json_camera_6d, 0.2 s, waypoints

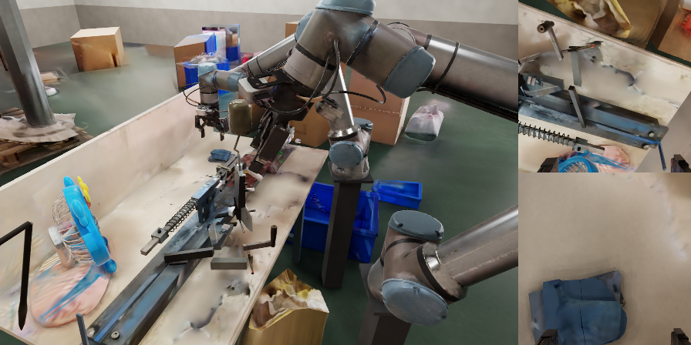R -205 -149 1467, 0 86 51, -94 -17 29, 87. L -10 -26 634, -48 74 47, -3 52 -85, 87. Camera 717, 1 -86 -51
{"right": {"position": [-0.205, -0.149, 1.467], "rotation": [-0.338, 0.482, -0.808, -0.941, -0.173, 0.290], "gripper": 0.087}, "left": {"position": [-0.010, -0.026, 0.634], "rotation": [0.880, 0.417, 0.229, -0.027, 0.523, -0.852], "gripper": 0.087}}

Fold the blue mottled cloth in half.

{"right": {"position": [-0.160, -0.204, 1.429], "rotation": [-0.337, 0.480, -0.810, -0.941, -0.171, 0.291], "gripper": 0.088}, "left": {"position": [-0.010, -0.026, 0.634], "rotation": [0.880, 0.417, 0.228, -0.027, 0.523, -0.852], "gripper": 0.087}}
